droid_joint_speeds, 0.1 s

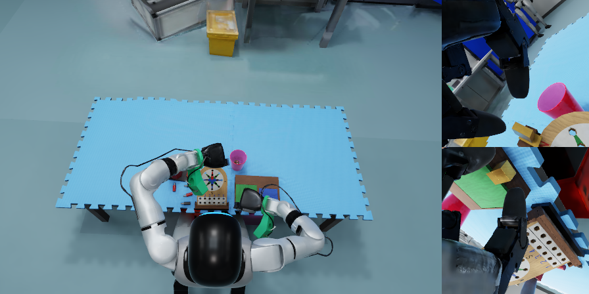R joints -22 -62 57 1 -65 -28 -28, 231 -127 41, 27 -1 -96, 3 100 -1, 33, tips 5 66 126, 2 107 120, -42 46 51. L joints -104 41 -119 12 9 -12 26, 356 13 198, 40 6 -92, 0 100 7, 26, tips -5 -71 128, -6 -105 123, -46 -48 60. Camera -132 -2 1105, 52 -1 -85, 1 -100 2

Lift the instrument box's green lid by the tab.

[-0.03, 0.04, 0.02, 0.07, -0.02, -0.02, -0.04, 0.67, 0.000, 0.000, 0.000, 0.000, 0.000, 0.000, 0.000, 0.000, 0.000, 0.00, 0.00, 0.00, 0.00, 0.00, 0.00, 0.00, 0.66, 0.000, 0.000, 0.000, 0.000, 0.000, 0.000, 0.000, 0.000, 0.000]
